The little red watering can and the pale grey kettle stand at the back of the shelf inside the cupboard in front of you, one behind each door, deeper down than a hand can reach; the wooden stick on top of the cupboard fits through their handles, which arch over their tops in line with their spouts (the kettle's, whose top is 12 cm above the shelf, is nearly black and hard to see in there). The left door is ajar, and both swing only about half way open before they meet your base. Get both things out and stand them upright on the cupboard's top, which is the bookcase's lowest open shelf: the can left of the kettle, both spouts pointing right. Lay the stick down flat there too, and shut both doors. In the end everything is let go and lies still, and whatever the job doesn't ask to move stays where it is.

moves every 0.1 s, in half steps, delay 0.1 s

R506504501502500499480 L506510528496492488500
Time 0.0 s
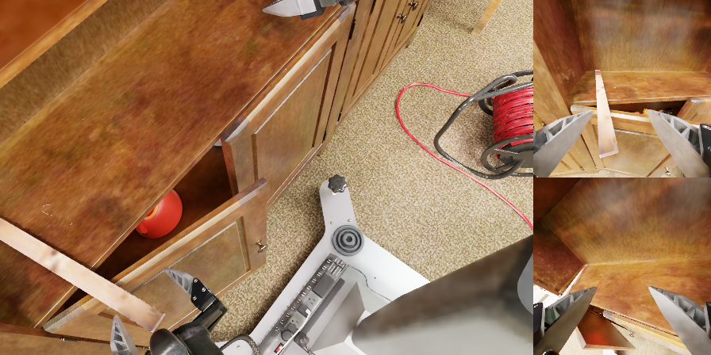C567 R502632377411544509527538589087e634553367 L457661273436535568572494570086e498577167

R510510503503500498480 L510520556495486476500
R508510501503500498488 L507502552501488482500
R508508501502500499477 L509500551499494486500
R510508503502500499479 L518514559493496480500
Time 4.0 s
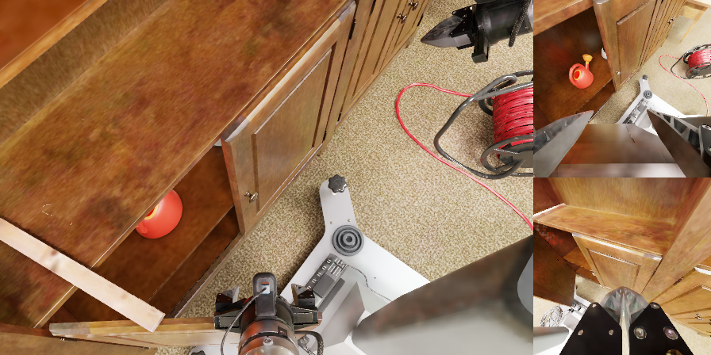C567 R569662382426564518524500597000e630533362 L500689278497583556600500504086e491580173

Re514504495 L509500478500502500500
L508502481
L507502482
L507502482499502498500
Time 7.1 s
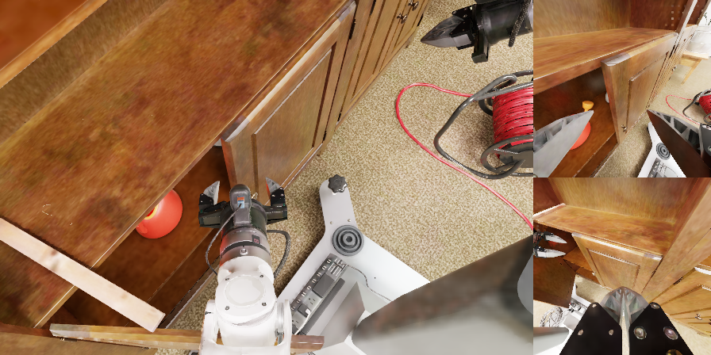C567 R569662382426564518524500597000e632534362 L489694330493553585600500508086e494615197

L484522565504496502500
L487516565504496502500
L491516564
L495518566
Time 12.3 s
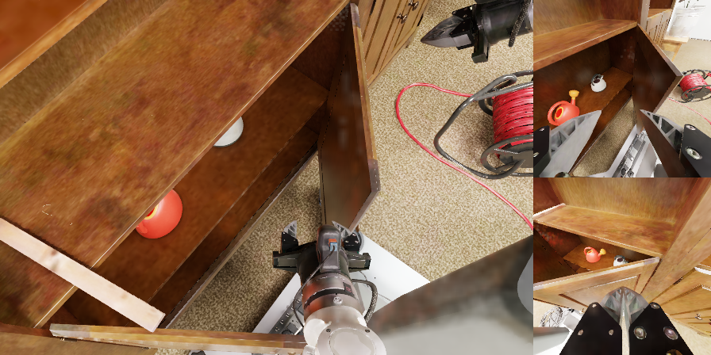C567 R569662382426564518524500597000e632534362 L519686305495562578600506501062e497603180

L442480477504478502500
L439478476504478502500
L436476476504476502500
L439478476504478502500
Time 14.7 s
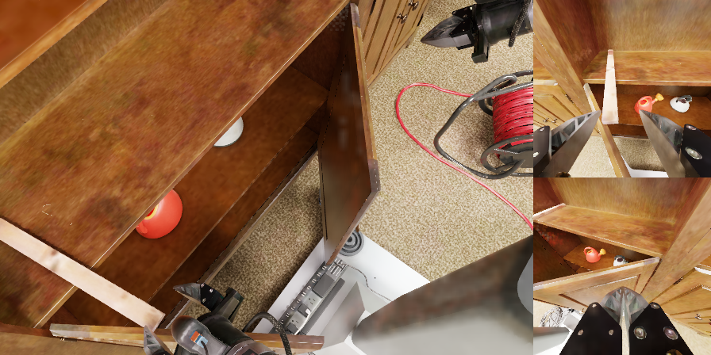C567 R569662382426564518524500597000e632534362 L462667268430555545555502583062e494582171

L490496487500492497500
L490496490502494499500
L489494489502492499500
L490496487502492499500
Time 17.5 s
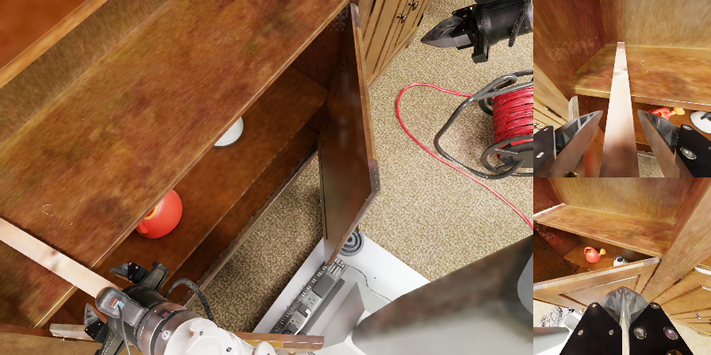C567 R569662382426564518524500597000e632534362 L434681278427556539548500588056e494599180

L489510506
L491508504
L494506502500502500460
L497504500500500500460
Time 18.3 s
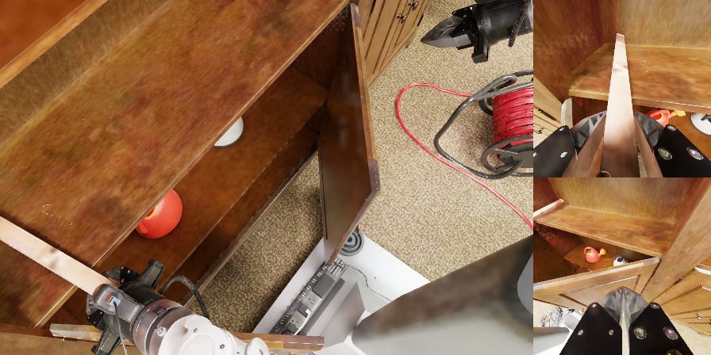C567 R569662382426564518524500597000e632534362 L433682280427556540548500588032e494600181

L499504496
L498502497
L499502498
hold
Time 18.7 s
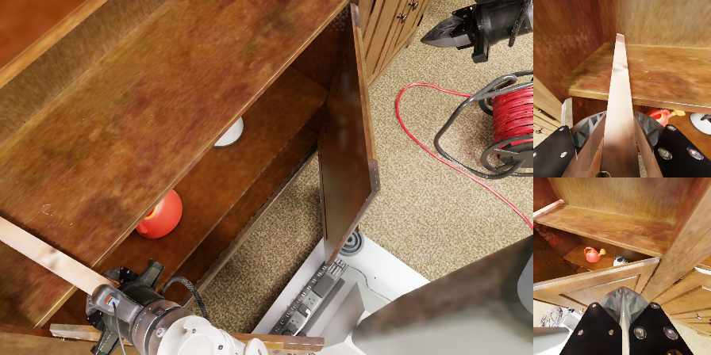C567 R569662382426564518524500597000e632534362 L433683279428556540548499588032e494600181

hold
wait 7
L523470500500504500490
L547438502500510500490
L566444520504518499490
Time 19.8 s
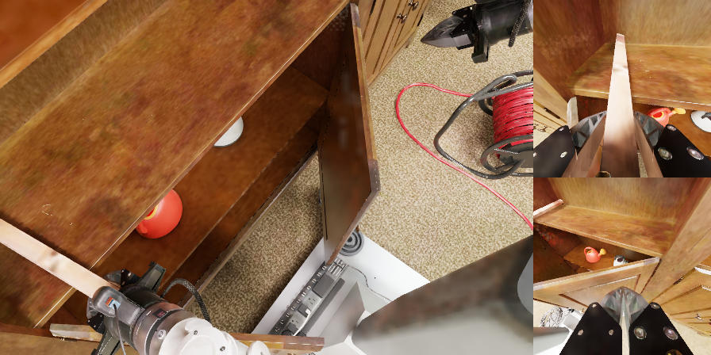C567 R569662382426564518524500597000e632534362 L435680278428557540549501587032e493597180

L574470531506522498490
L572486528505522496490
L569488525505522496490
L569486525506522498490
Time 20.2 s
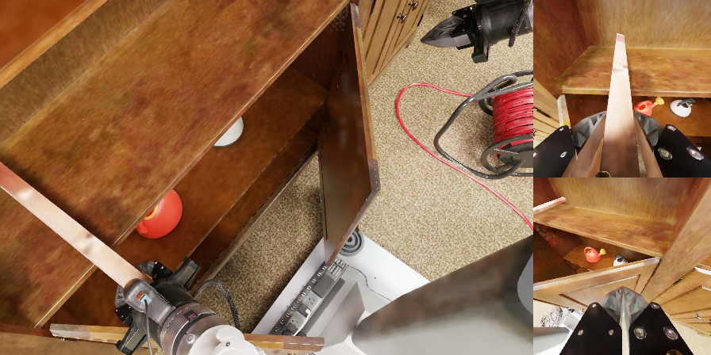C567 R569662382426564518524500597000e632534362 L449675282436558551561498579032e493591176

L571490524505522496490
L573490522505522496490
L574490521506522495490
L573492520506520495490
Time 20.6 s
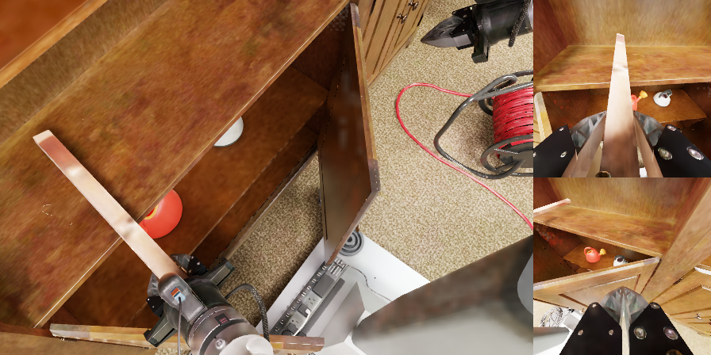C567 R569662382426564518524500597000e632534362 L462674286446558561572495569032e493587174

L570490519506520495490
L576490520505520494490
L572490518505520494490
L573492517505520494490
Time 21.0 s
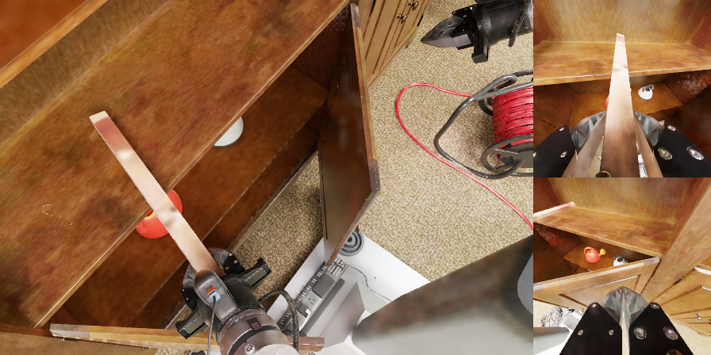C567 R569662382426564518524500597000e632534362 L477674289457558569580490558032e494585173

L574492514505520494490
L575492516505518494490
L572492515505518494490
L577494514506520491490
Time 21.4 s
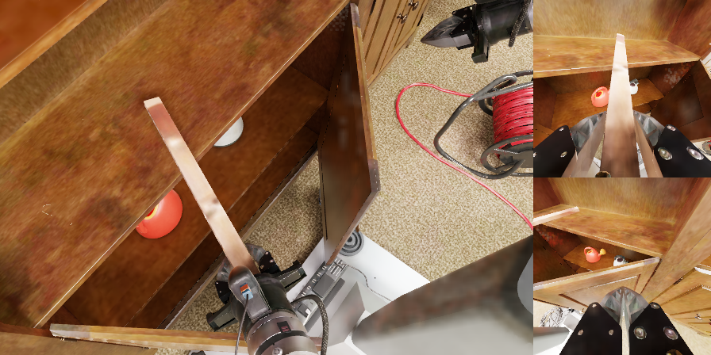C567 R569662382426564518524500597000e632534362 L491674291469558575587485547032e494584172

L574494511506518491490
L573496510504516492490
L579496510504516489490
L576494510504516489490
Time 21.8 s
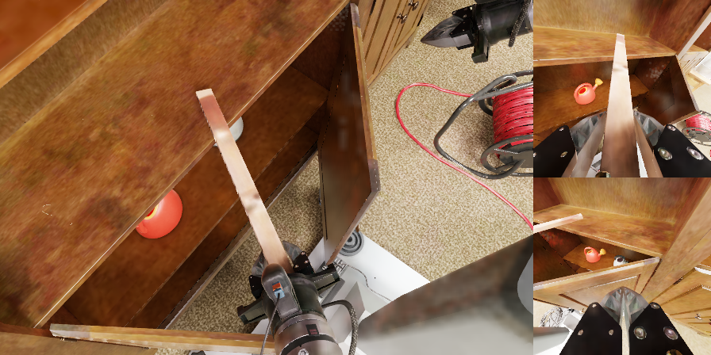C567 R569662382426564518524500597000e632534362 L505674292482558579591478536032e495585172

L573498510501514489490
L576502510499514486490
L574502508499512486490
L567514512494504482490
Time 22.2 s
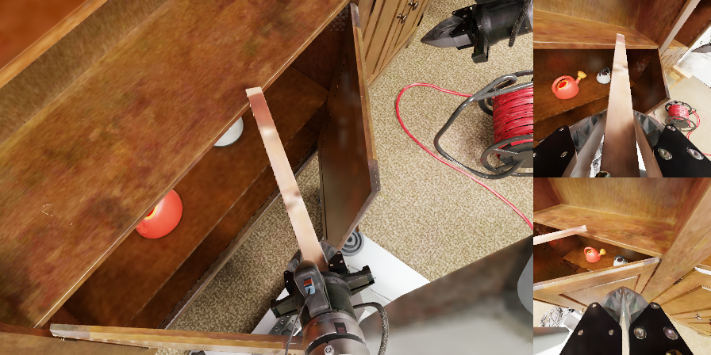C567 R569662382426564518524500597000e632534362 L520676293495560580591471528032e496588172

L567524515489498479490
L549518515492496483490e525544506
L516526521489486489490e530552510
L491538527483476488490
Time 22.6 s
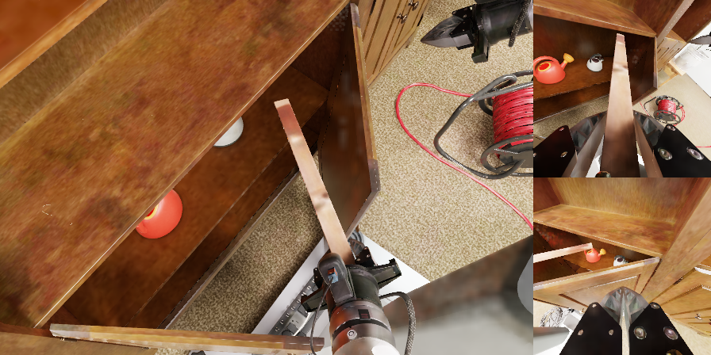C567 R569662382426564518524500597000e632534362 L531682295502567574586462533032e500597174

L470540530483470491490
L453540528484468495490
L444540523483468498490
L442540517483468501490
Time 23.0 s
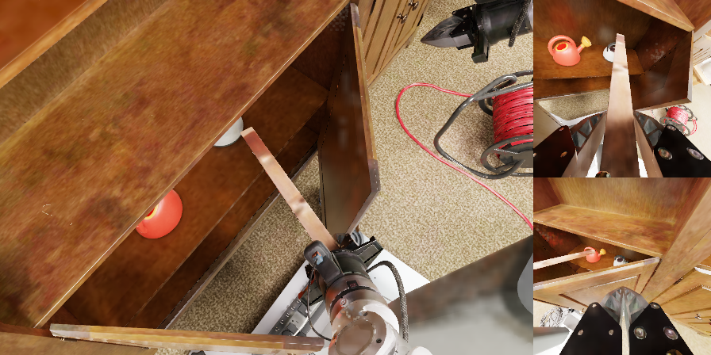C567 R569662382426564518524500597000e632534362 L526692299492577563574463555032e506610180

L442540507481466502490
L447536500484468502490
L464520502491482502490
L469518499491482502490
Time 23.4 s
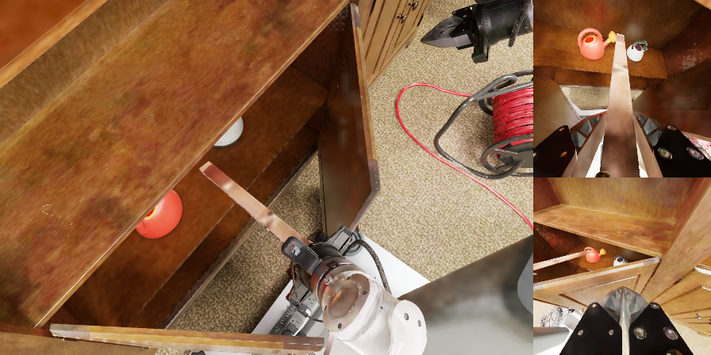C567 R569662382426564518524500597000e632534362 L516700299480585549561472574032e511619187

L468520494490480503490
L471518495491480504490
L479510499495488504490
L484506499495490504490
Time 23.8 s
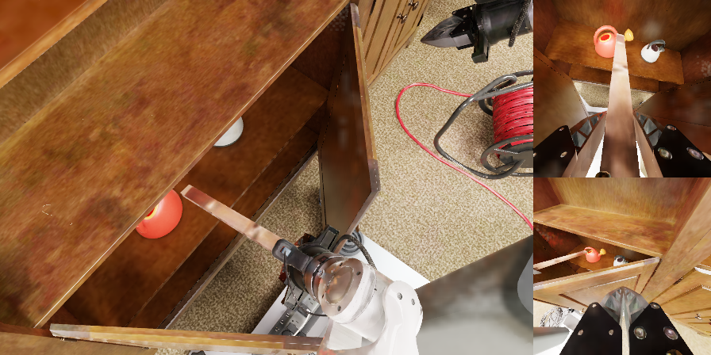C567 R569662382426564518524500597000e632534362 L512705297473588539552479583032e514623191

L480506497494488502490
L482506499497490502490
L482504499497490502490
L485504497495490504490
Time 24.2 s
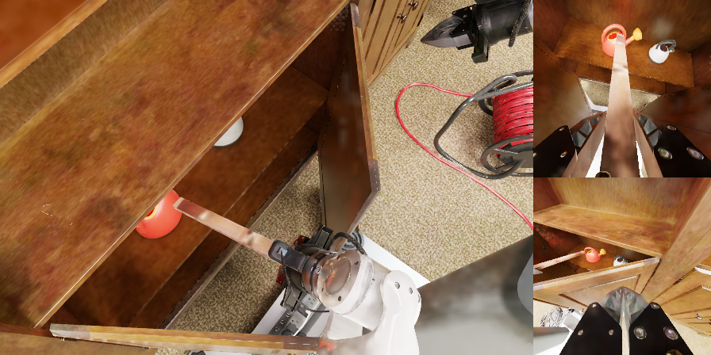C567 R569662382426564518524500597000e632534362 L509707295470590533546483587032e516625194

L487504500497490502490
L484506499497492502490
L486500501500494503490
L490496503e513504500
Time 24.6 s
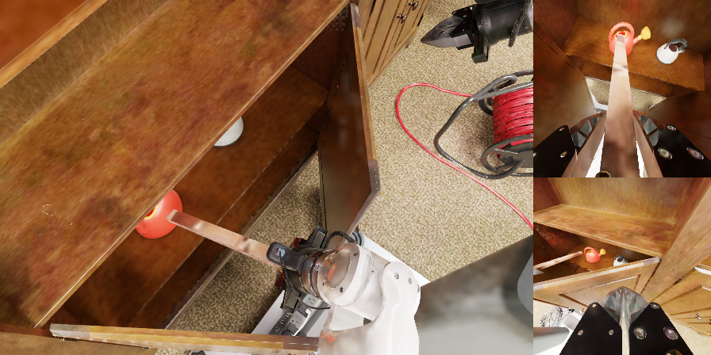C567 R569662382426564518524500597000e632534362 L508709294468590528542487590032e517627196

L494494505e512504499
L496496505
L495496504
L495496504
